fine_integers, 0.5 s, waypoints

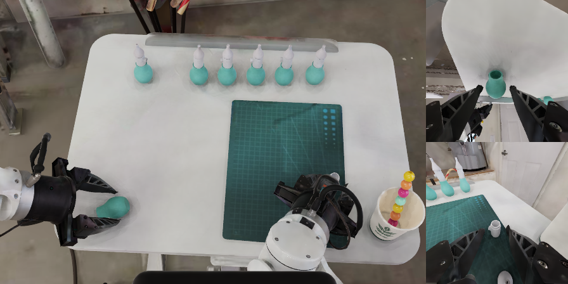R 388 -182 21, 74 -40 -54, -49 -87 -3, 41. L 333 205 38, 21 -68 -70, 96 27 2, 57. Camera 0 0 855, 49 4 -87, 3 -100 -2
38815,-18151,2137,24928,-6743,13639,4119,33281,20474,3837,14786,19257,-5945,5708

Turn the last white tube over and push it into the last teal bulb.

39292,-18507,1171,24915,-6743,13646,4196,33326,19757,2297,14730,19288,-6005,5802
